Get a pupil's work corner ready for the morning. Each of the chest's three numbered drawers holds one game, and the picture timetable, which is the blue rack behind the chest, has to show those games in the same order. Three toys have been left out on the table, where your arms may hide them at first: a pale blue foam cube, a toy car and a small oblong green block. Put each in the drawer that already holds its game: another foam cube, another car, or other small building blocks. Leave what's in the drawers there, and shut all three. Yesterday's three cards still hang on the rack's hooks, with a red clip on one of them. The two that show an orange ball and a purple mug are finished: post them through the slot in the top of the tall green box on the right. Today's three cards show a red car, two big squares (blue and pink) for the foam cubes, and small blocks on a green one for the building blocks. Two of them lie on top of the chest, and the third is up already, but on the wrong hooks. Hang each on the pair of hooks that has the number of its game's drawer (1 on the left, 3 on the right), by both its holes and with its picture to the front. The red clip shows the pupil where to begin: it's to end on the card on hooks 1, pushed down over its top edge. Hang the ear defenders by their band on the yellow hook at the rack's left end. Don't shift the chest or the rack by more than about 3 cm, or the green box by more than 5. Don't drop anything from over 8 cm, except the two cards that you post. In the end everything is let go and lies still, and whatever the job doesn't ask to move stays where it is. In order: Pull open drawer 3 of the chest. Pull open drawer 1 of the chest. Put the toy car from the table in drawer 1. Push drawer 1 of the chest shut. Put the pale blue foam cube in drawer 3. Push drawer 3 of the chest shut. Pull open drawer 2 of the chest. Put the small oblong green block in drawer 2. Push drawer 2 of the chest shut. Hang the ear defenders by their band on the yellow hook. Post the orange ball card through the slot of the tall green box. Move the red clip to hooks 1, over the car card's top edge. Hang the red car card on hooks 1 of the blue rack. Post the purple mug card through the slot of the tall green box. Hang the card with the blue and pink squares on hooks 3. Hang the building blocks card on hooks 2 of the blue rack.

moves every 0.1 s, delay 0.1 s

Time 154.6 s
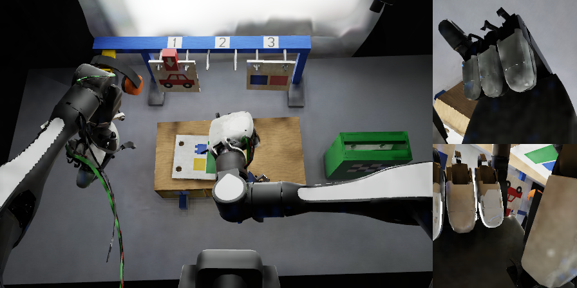C569 R500690313466594502494500400047 L420680296525530408475594524020

R500504500 L504504503502480496500
R500503500 L503504504502480496500
R500503500 L503504505502480496500
R500504500 L505504505502480496500
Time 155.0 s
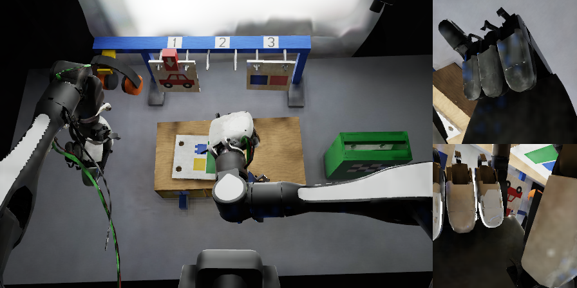C569 R500690313466594502494500400047 L423682298552530420477595521020

R500503500 L503504505501480497500
R500503500 L503504506501480496500
R500503500 L502504507501480497500
R500503500 L502503508501480497500
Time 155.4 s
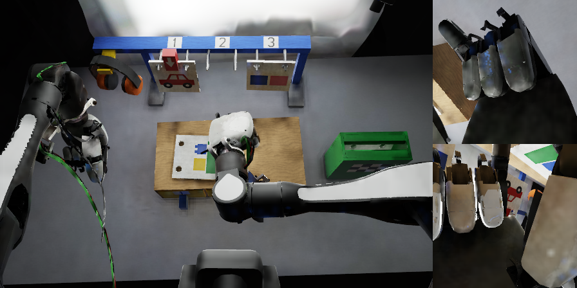C569 R500690313466594502494500400047 L426683300574527438478596516020

R500503500 L501503508501480497500
R500503500 L501503509501482497500
R500503500 L500503508500485497500
R500503500 L500502506500487498500
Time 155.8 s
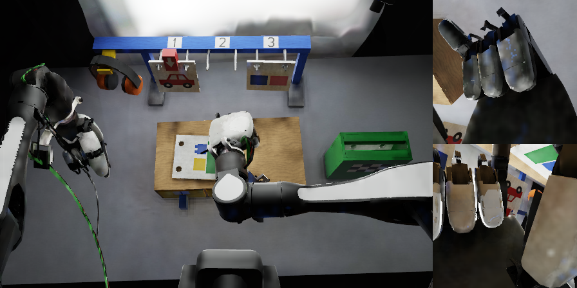C569 R500690313466594502494500400047 L428684304588523459480597512020

R500503500 L500502505500488499500
R500503500 L502502505500489498500
R500503500 L501502505500490498500
R500503500 L500502505499491499500
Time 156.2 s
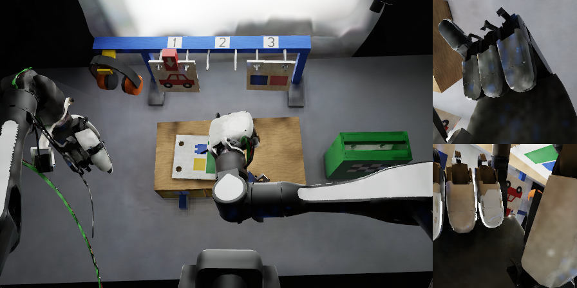C569 R500690313466594502494500400047 L429684306594520473482598509020

R500503500 L498501502499495500500
R500503500 L498501500
R500503500
R500503500
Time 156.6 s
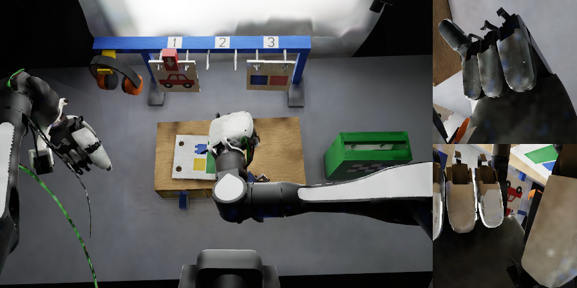C569 R500690313466594502494500400047 L428684307595520478481598508020

R500503500
R500503500
R500503500
R500503500
R500503500
R500503500
R500503500
R500503500
R500503500
R500503500 L502501505500492498500
R500503500 L504501510500485496500
R500503500 L500502507500489498500
R500503500 L498502505500491499500
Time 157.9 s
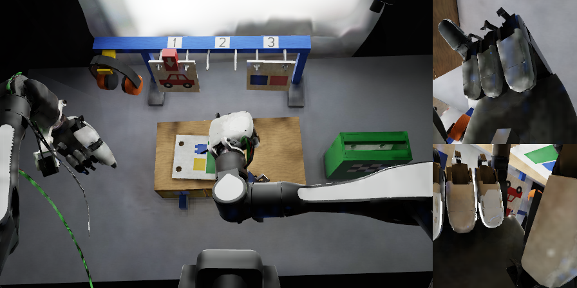C569 R500690313466594502494500400047 L431685310598515490485599505020

R500503500 L500501507499490498500
R500503500 L500501507499490498500
R500503500 L499501506500492499500
R500503500 L500501505500492498500
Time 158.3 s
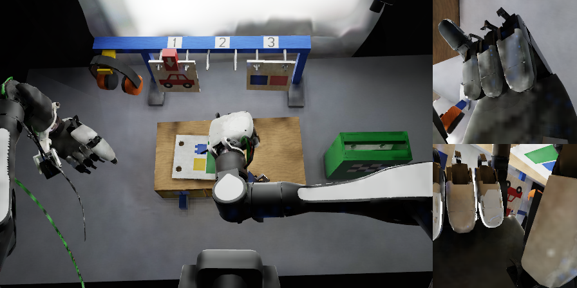C569 R500690313466594502494500400047 L431685312599513503487599502020

R500503500 L502501506499491498500
R500503500 L499501505499492499500
R500503500 L499501502500496499500
R500503500
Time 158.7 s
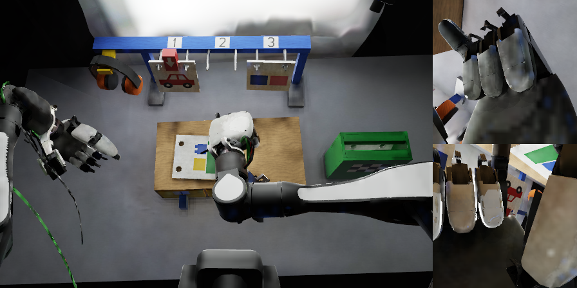C569 R500690313466594502494500400047 L432685315599510513490599500020

R500503500
R500503500
R500503500
R500503500
R500503500
R500503500
R500503500
R500503500
R500503500
R500503500
R500503500
R494501501
R488499501500500500500
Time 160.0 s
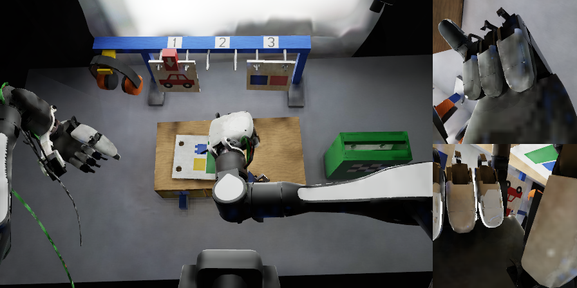C569 R500690313467594502494500400047 L432685314599510513490600500020

R481499501
R477499500
R474499499
R475500498
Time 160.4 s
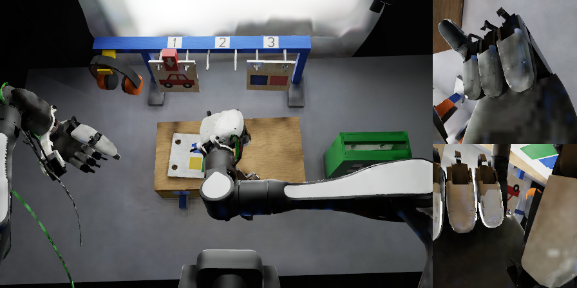C569 R495690314467594503493501400047 L432685314599510513490600500020

R475500498
R475500498
R483500497
R485501497
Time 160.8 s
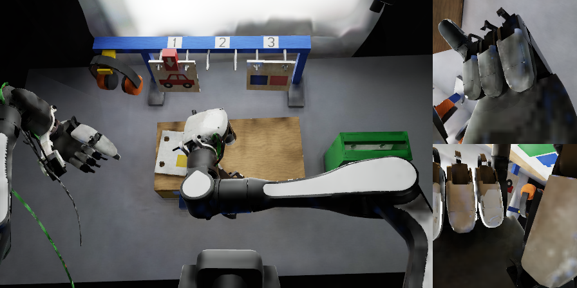C569 R486689315466594503493501400047 L432685314599510513490600500020

R486501497
R484501497
R488501496
R490502496
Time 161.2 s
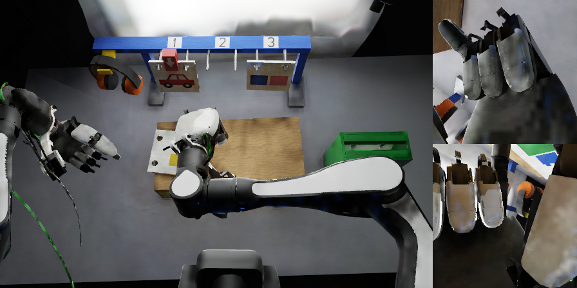C569 R482689315466594504493501400047 L432685314599510513490600500020

R490502496
R489502496
R488502495
R488502495
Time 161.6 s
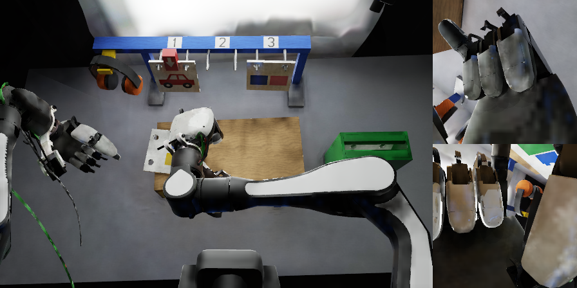C569 R480689316467594504493502400047 L432685314599510513490600500020

R490502495
R493502495
R496503494
R497503494
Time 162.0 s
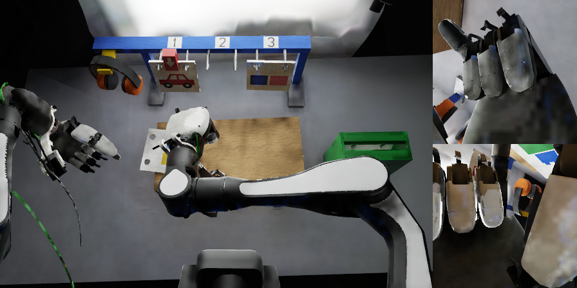C569 R478689316467594504493502400047 L432685314599510513490600500020

R497502494
R497502495
R498502496
R498502496
R498502497
R498502497
R499502497
R499502498
R499502498
R499501498
R499501498
R499501498
R499501498
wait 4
R503491499 L508506505499496500500
R507480499 L516513510499491500500
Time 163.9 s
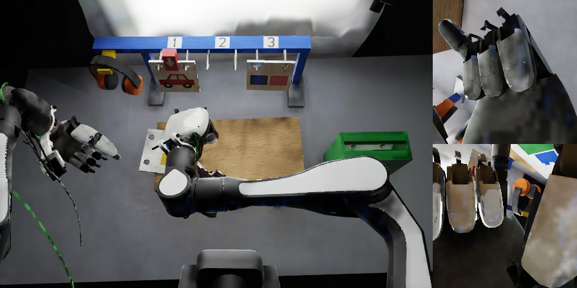C569 R478689315466594503493500400047 L432685315598510515490599500020

R518474502 L521518513500489500500
R531466512505502500500 L523519513500489500500
R542467517506503499500 L522512507500494500500
R546471518507504499500 L521504500
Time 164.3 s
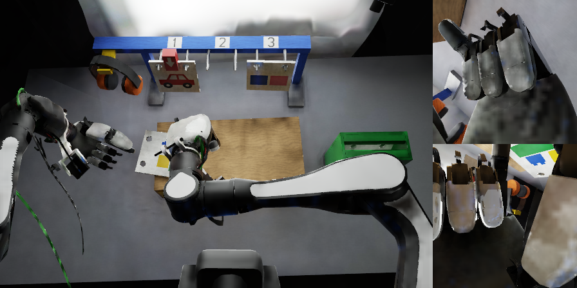C569 R482684309464593493498492400048 L440692321594510531490599498020

R546475514506504499500 L520500497
R546477511505503499500 L518498498
R546476511506503499500 L517498498
R546474511507503499500 L517499497
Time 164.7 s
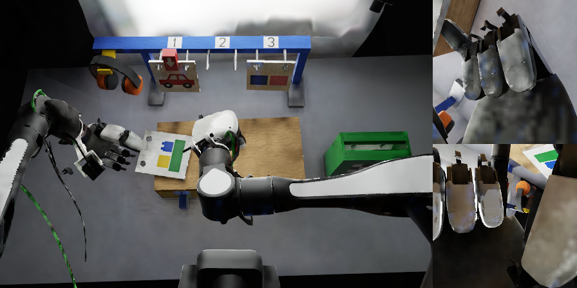C569 R496680307464593492499491400048 L447692320595511531490599497020

R546475510506504499500 L511499498501500499479
R546475509506504499500 L505499499501500499479
R546474510506504499500 L500499500501500500488
R545473509506504499500
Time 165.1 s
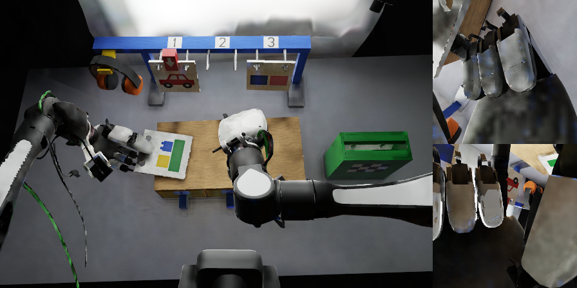C569 R509675304465593491500490401048 L450692319595510530490600498005

R545473510507504499500
R546474510507505499500
R547476509506505500500
R547476509506505499500
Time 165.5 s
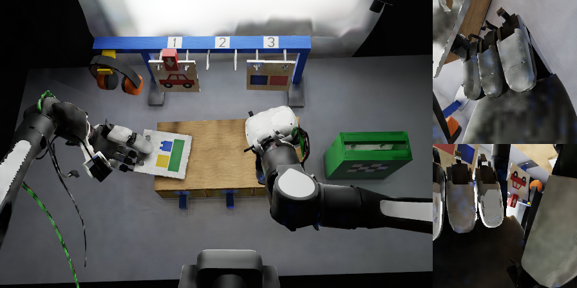C569 R520669303464593491500490400048 L450692319595510530490600498005

R548477508507505499500
R548478507507506499500
R549480504506506499500
R548481504506506499500
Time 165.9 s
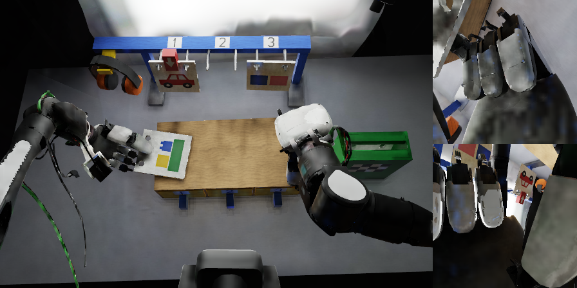C569 R535664300464593491501491400048 L450692319595510530490600498005

R536485506506506499500
R533487506506507499500
R532487505506505498500
R533487504506506498500
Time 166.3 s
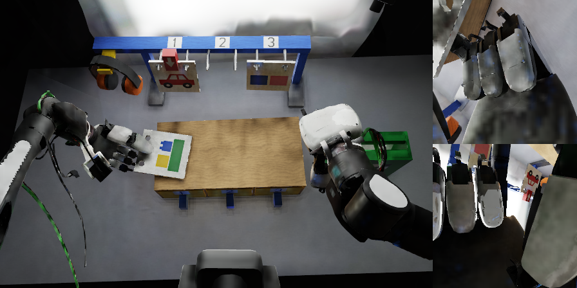C569 R542661299462592493500493400048 L450692319595510530490600498005

R530489505505507498500
R526490506505506498500
R525490507505505498500
R523491506505505498500
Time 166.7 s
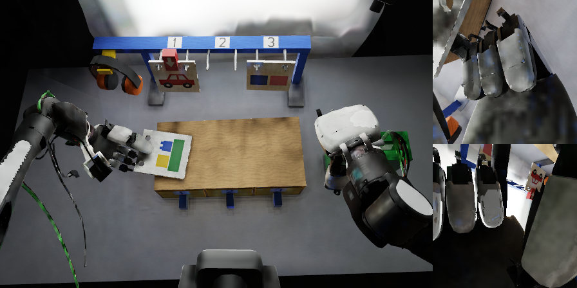C569 R547659298462592495500494400048 L450692319595510530490600498005

R523492506504506497500
R523492506504506497500
R522492506504506497500
R523492505504506497500
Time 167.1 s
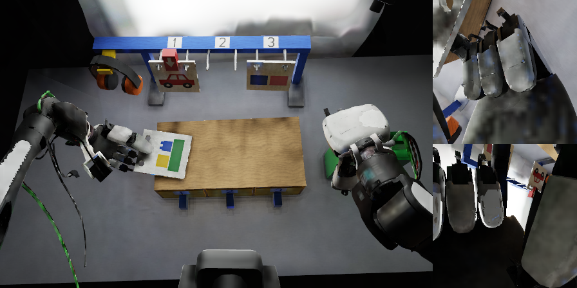C569 R551658298461592496499495400048 L450692319595510530490600498004

R519493506504505497500
R517494506504505497500
R516495506503505497500
R516495506503505497500
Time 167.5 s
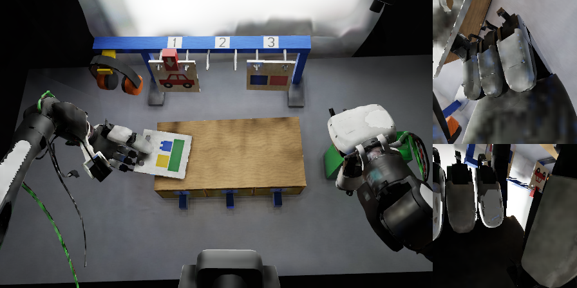C569 R552657297461592496499496400048 L450692319595510530490600498004

R516495507503505497500
R516495507504505497500
R511497504502504498500
R507499502501503499500
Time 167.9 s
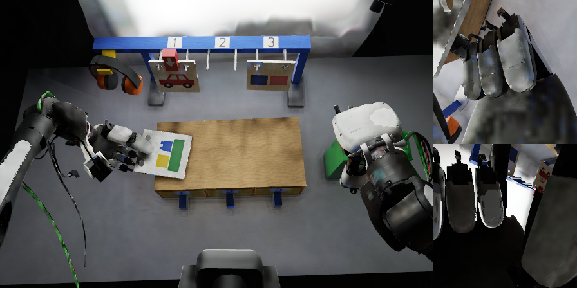C569 R554657298463593499496498400048 L450692319595510530490600498004

R503499502
R502499501
hold
hold
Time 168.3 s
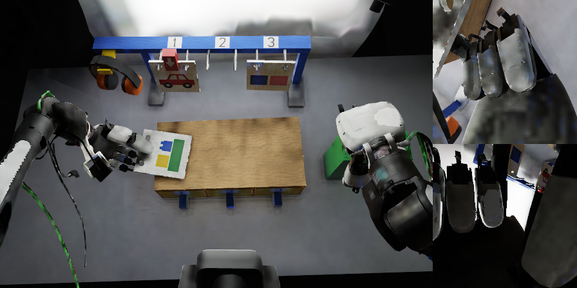C569 R555656299463593501495499400048 L450692319595510530490600498004

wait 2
L500489500
L500479499
L502474502504504502499
L505475504507507504499
L513480508510510506499
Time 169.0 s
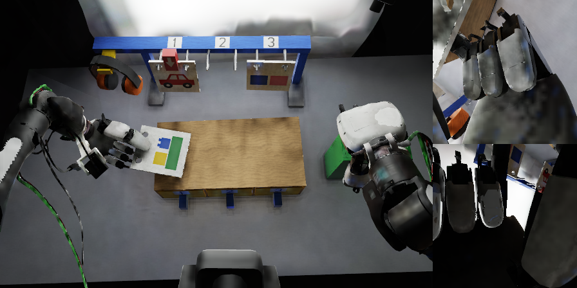C569 R555656299463593501495499400048 L450686320595513528486599501004

L518485509512512506499
L520487510513513507499
L522487510513513507499
L522486511514513507499
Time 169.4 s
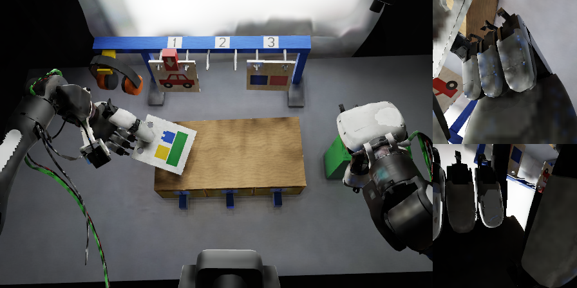C569 R555656299463593501494499400048 L454681323597521516476595520004

L522485510513513507499
L522484510513513508499
L523483510513513508499
L523482510513512508499
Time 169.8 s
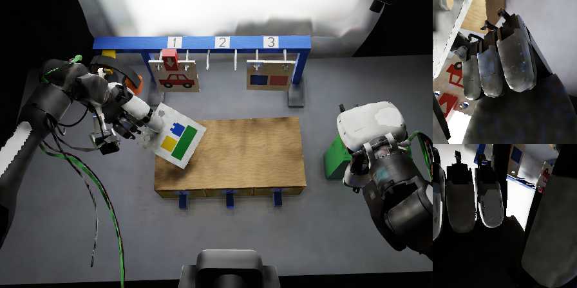C569 R555656299463593501494499400048 L461675329595532503470585544004

L523482509513512509499
L522482509513511510499
L523482508513511510499
L522484507513511510499
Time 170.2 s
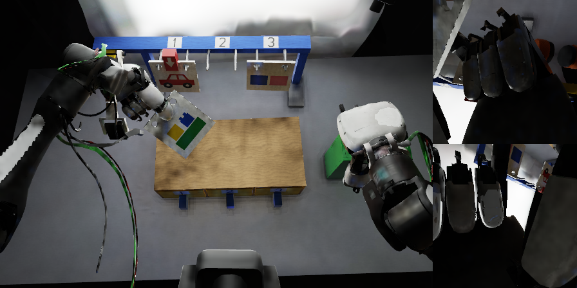C569 R555656299463593501494499400048 L467669333589546498465570563004

L521485508513510511499
L520488508513510511499
L521489508513510511499
L521494509513510512499
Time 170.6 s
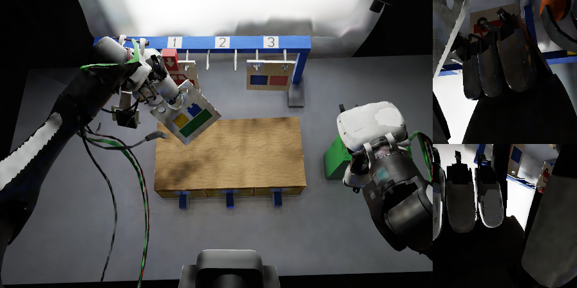C569 R555656299463593501494499400048 L472664337581559497464553577004

L521497509513511512499
L521500510512511512499
L521501511512511511499
L522504512512512511499
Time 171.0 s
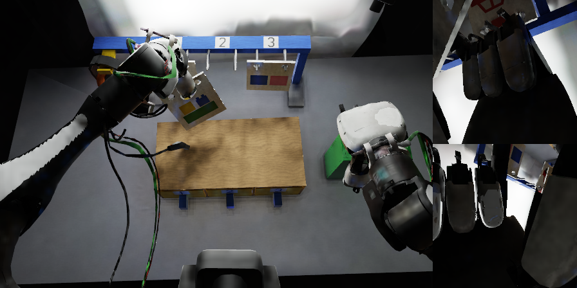C569 R555656299463593501494499400048 L479662343568573501468529590004

L523506512511512511499
L524508512511513511499
L524510513511513510499
L522512512509512509499
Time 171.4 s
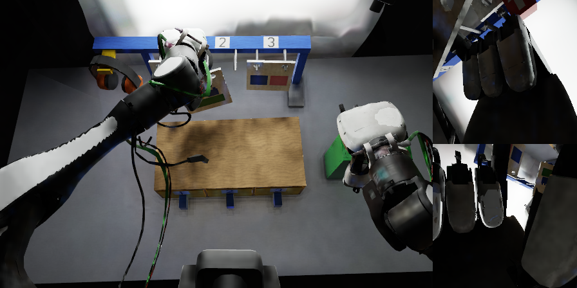C569 R555656299463593501494499400048 L485664348558582504479511597004

L519513510507511508499
L516512509506509507499
L510508505503505504499
L507507504501503502499
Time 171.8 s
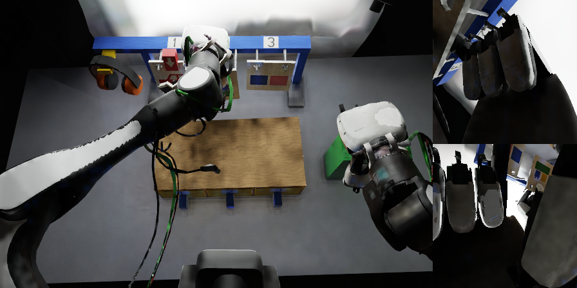C569 R555656299463593501494499400048 L492668352550586505491499600004

L504507505502503502499
L503508506502503503499
L503508504501502502499
L505507504501502502499
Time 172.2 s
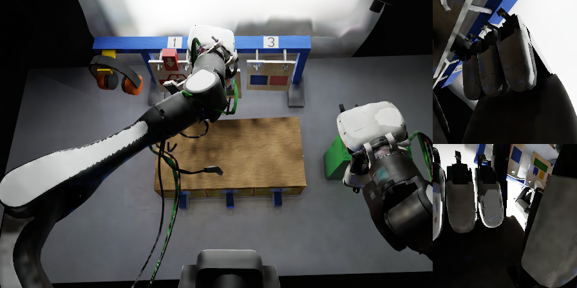C569 R555656299463593501494499400048 L494670354548588505496496600004

L504506504501503502499
L504507504501502502499
L502505503
L501503501
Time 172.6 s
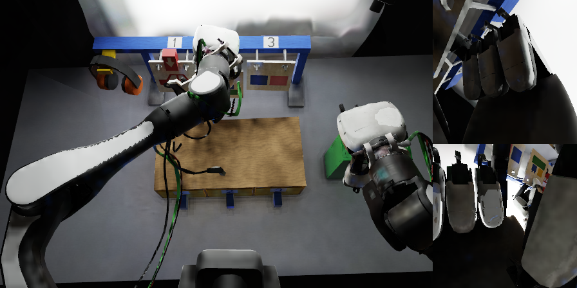C569 R555656299463593501494499400048 L495672355546589505498495600004

hold
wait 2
L500502505501500500499
L502503509
L502503511
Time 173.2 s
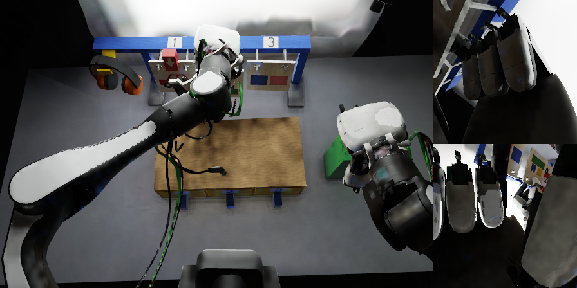C569 R555656299463593501494499400048 L495672356546589506498494600004

L501502510
L501501509
L500500508
L501500508
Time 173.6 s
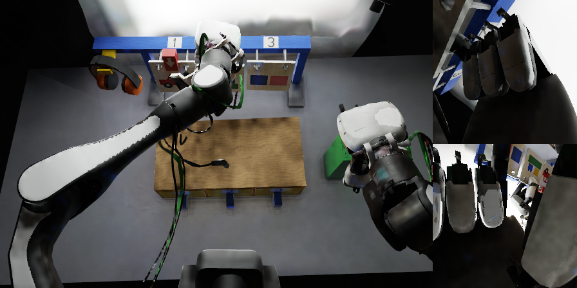C569 R555656299463593501494499400048 L496673360546589507498494600004

L501500508
L501500506
L501500503
hold
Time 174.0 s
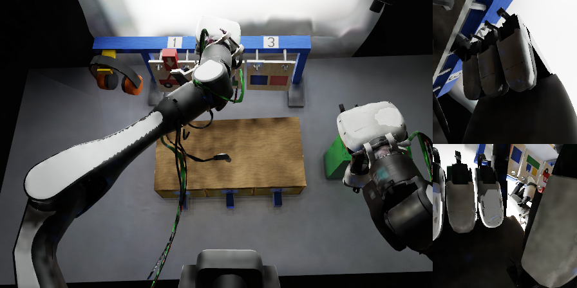C569 R555656299463593501494499400048 L496673362546589506498494600004

hold
hold
L500500500500500499518
L500500500500500499518
L500500500500500500511
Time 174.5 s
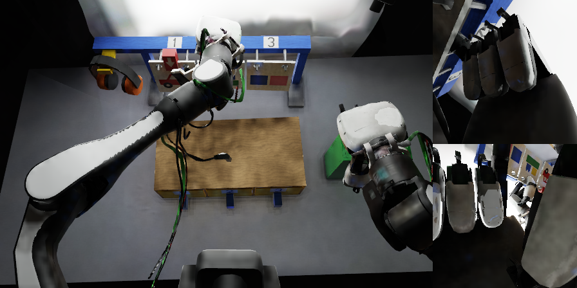C569 R555656299463593501494499400048 L496673362546589506498494600009

L500500500500500500508
L500500500500500500506
L499500500500500500505
hold
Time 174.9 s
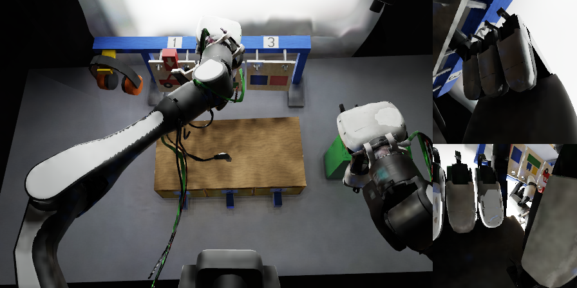C569 R555656299463593501494499400048 L496673362546589506499494600013

hold
L500489500
L499478499
L498469498
L495468497
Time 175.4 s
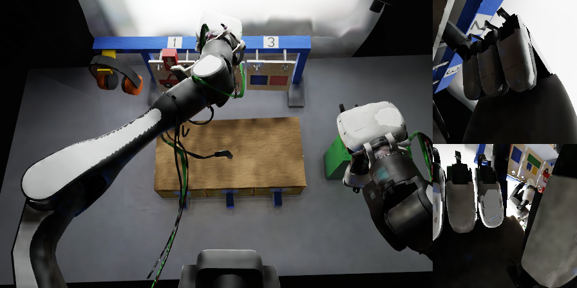C569 R555656299463593501494499400048 L496669362546589505499494600013

L485478489
L476487483
L469494479500500499500
L467499477
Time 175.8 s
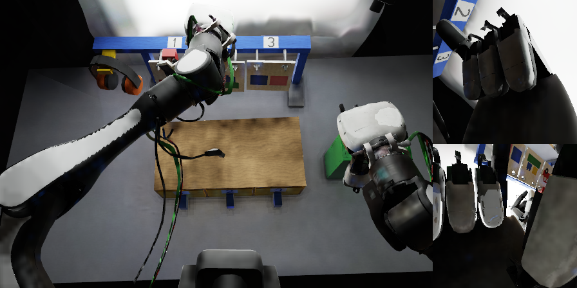C569 R555656299463593501494499400048 L491660358547588506499493600013

L467501476
L469504474
L470504474
L470504473499501500500
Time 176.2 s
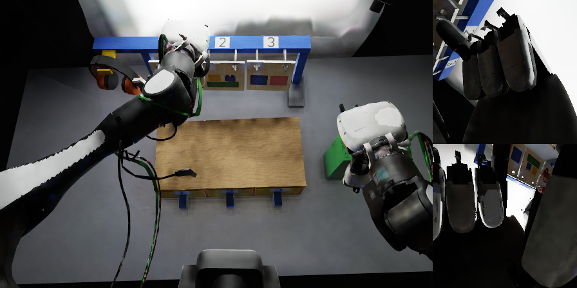C569 R555656299463593501494499400048 L479661348547588506499494600013

L471503474
L470502474
L471503474501500499500
L471503474
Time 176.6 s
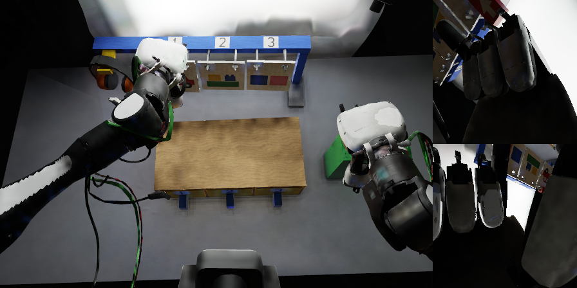C569 R555656299463593501494499400048 L468662338549587505500494600013

L469503474
L469502475
L469502476
L469502475
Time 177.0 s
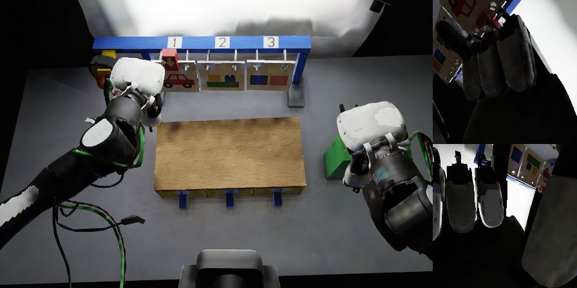C569 R555656299463593501494499400048 L459663330549587506500494600013

L469501475
L470501474
L471501473
L472501473
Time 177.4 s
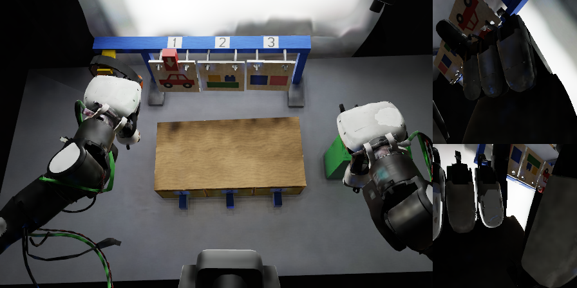C569 R555656299463593501494499400048 L447663320549587506500493600014

L481501482
L484500485
L486500485500499500500
L487500484
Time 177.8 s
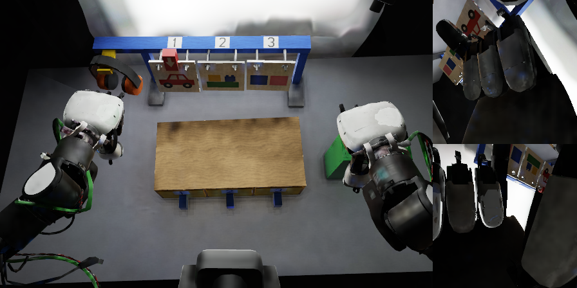C569 R555656299463593501494499400048 L441664314549587506500493600014

L487501487
L489500491
L491500492
L493500493
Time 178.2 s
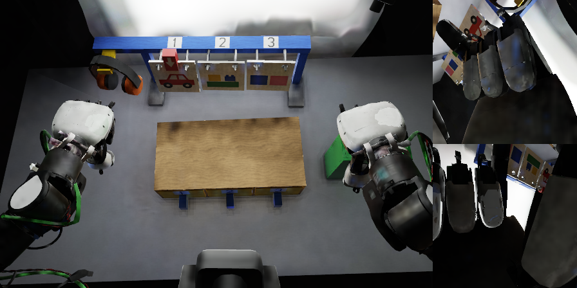C569 R555656299463593501494499400048 L437664310549587506499493600014

L493500494
L494500494
L493500494
L494501494
